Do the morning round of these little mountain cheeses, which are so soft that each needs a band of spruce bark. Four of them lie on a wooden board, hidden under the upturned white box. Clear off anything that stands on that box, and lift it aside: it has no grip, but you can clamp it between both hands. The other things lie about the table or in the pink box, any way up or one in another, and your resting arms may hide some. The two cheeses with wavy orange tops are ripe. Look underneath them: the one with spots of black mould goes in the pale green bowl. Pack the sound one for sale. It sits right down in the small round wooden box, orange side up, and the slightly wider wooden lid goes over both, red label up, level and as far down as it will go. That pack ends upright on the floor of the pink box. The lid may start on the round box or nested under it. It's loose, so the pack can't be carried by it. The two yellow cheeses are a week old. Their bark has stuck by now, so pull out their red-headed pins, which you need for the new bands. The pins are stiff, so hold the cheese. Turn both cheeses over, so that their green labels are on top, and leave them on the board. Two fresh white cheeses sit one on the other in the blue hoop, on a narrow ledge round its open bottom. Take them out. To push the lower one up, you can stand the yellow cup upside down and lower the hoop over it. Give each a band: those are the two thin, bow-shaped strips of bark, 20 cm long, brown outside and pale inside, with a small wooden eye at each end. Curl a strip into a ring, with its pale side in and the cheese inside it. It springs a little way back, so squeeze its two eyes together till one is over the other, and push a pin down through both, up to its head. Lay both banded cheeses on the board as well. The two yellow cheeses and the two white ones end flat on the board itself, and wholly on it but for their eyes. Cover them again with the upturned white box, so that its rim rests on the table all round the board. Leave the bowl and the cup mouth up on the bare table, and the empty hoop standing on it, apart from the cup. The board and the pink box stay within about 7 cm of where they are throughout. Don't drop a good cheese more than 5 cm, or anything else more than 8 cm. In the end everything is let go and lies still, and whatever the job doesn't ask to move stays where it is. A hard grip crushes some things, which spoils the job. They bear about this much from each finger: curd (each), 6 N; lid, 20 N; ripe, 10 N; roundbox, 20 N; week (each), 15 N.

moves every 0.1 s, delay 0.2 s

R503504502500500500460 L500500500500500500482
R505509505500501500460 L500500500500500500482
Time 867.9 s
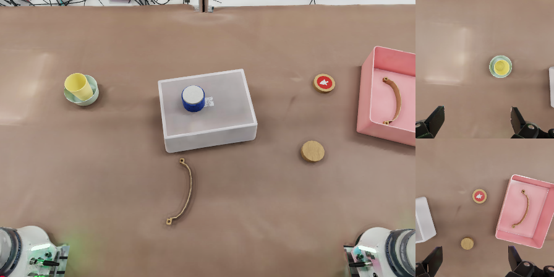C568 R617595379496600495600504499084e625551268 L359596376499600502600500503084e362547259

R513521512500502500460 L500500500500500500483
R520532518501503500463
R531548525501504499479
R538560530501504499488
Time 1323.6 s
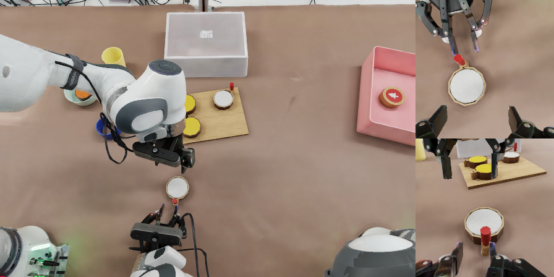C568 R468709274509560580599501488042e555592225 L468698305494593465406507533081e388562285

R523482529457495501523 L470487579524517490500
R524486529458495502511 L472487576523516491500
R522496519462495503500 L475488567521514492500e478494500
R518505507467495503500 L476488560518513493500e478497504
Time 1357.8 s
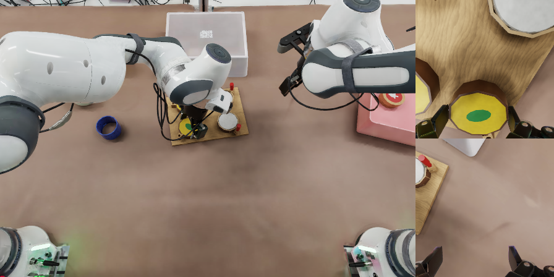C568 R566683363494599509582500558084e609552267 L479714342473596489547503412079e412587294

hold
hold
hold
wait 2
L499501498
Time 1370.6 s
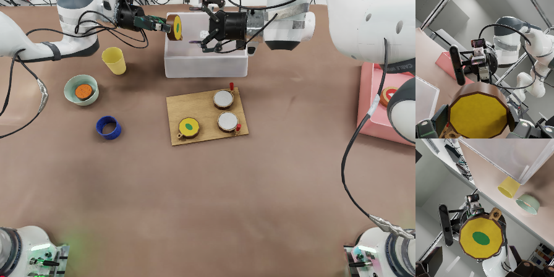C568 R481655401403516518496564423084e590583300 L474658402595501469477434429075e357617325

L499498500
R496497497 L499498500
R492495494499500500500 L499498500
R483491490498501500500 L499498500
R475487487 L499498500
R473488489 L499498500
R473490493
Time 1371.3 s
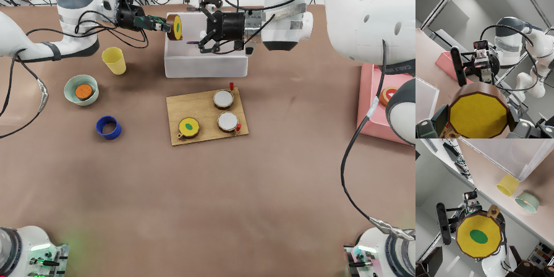C568 R478654400403516517497564423084e589583299 L474658402595500469477434429075e357617325

R478496500
R482502507
R489508512499502502500
R494512515499502502500
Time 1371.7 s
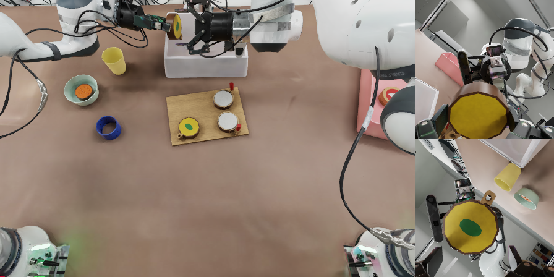C568 R470652396403518516498563423084e586583297 L474657402595500470477434429075e356617325

R497510513499502502500 L500501498
R499508513
R501507512
R502507512 L501499498
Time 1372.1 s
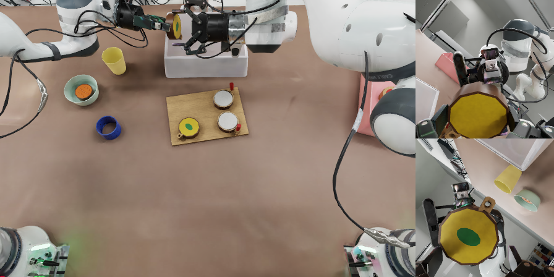C568 R468655398403518517498563422084e584586298 L474657402595500470477434429075e356617325

R503506511 L501499498
R503507511 L501499498
R504509511 L501499498
R504508510 L501499498
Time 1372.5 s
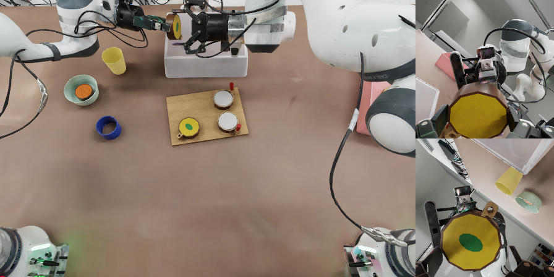C568 R468656400403517517498563422084e584588299 L474658402595500470477433429075e356617325

R503508509 L500499498
R502505507
R502503505
R502502505
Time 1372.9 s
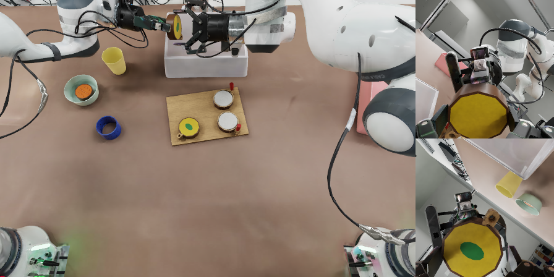C568 R469657401403517517497563422084e584589300 L474658402595499470477433429075e356617325

R502501504
R502501504
R502501504
R502501504
R502501504
R502501504
R501500503
R499499502
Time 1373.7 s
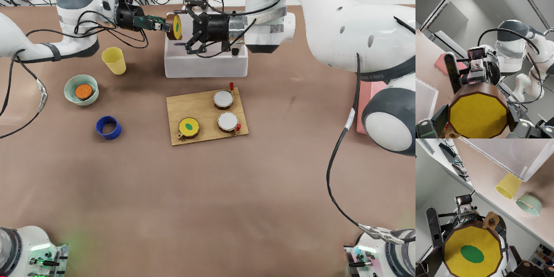C568 R469658402403518518497563422084e584590301 L474657402595499470477434429075e356617325

R498497500
R498496500
R498496499
R498496499 L501502501
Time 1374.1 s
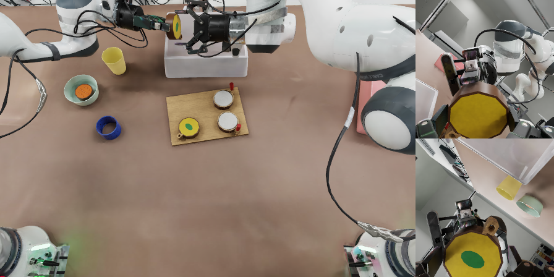C568 R469659403403517518496562422084e584590301 L474657402595499469477434429075e356617325

R499497499 L500502501
R499497499 L500502501
R499497499 L500502501
R499497499 L500502501
R499497499
R497495498
R497492498
R497493498
R499495498
R500497499
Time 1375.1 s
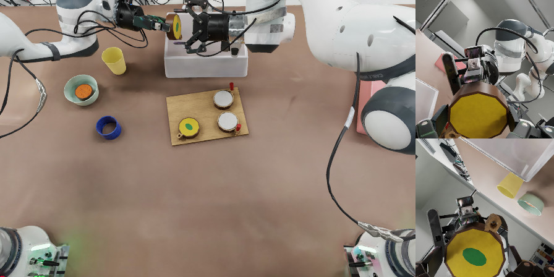C568 R468657403403516518496562422084e584591301 L474657402595500470477434429075e356617325

R501498499
R501498499
R501498499
R501498499
R501498499
R501498499
R501499499
R501499498
R501499498
R501499498
R501499498500500499491
R501499498500500499491
R501499498500500499491
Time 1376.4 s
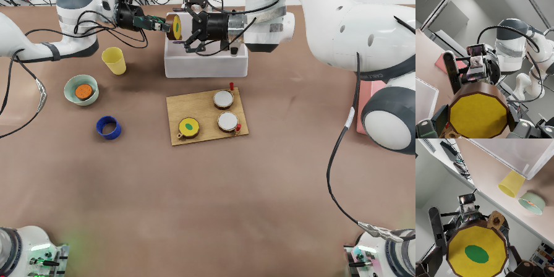C568 R468657403403516518496563422084e584591301 L474657402595500470477434429075e356617325

R501498499
R501499499
R501499499
R501499499
R501499499
R501499499
R501499499
R501499499
R501499499
R501499499
R501499499
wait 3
